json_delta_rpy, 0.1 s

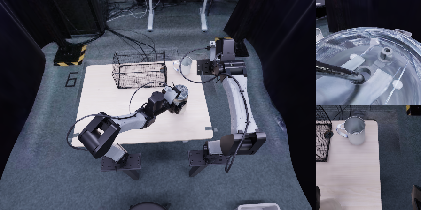R 347 -227 327, 70 0 -72, 1 -100 0, 97. L 281 -91 180, 57 -77 -28, -80 -60 2, 87. Camera -196 25 949, 49 0 -87, -5 -100 -2

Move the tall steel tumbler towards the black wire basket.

{"right": {"grip": 1.00}, "left": {"position": {"x": 16.7, "y": 22.7, "z": 0.1}, "rotation": {"roll": 0.1, "pitch": 0.0, "yaw": -0.8}, "grip": 0.82}}
